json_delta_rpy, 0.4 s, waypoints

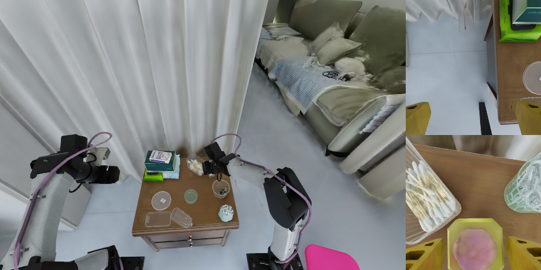R 401 -82 84, 53 14 -84, 25 -97 0, 53. L 263 352 238, 41 0 -91, 0 -100 0, 73. Camera -89 -11 822, 70 -3 -71, -2 -100 2

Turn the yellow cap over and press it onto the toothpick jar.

{"right": {"position": {"x": -7.4, "y": -2.6, "z": -5.8}, "rotation": {"roll": -1.0, "pitch": 2.5, "yaw": 0.1}, "grip": 0.42}, "left": {"grip": 0.78}}
